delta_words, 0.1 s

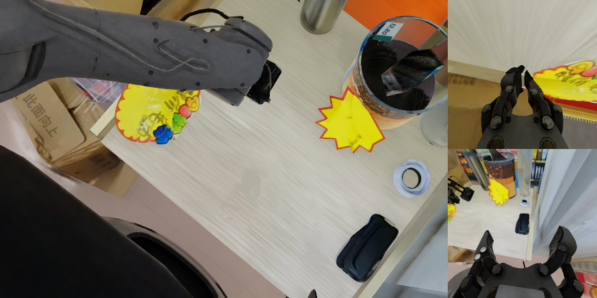R 185 880 -95, 49 26 83, 86 -2 -51, 121. L -49 1007 320, -24 91 33, -51 17 -84, 0. Camera 1023, 0 99 15, 100 0 0

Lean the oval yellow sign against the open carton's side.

L left 5 up 1 near 5 tipaway 0
